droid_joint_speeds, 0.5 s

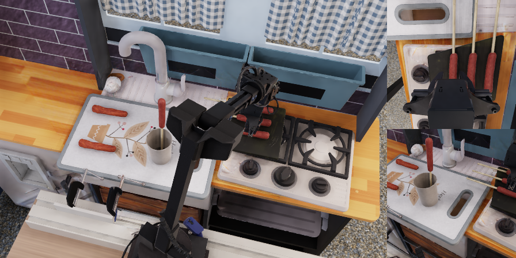R joints -21 20 7 4 62 -111, 335 -118 76, 1 6 -100, 100 -4 0, 30. Camera -223 -94 878, 54 11 -84, 22 -98 1

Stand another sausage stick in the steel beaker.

[-0.01, 0.05, -0.03, -0.01, -0.02, -0.01, 0.45]
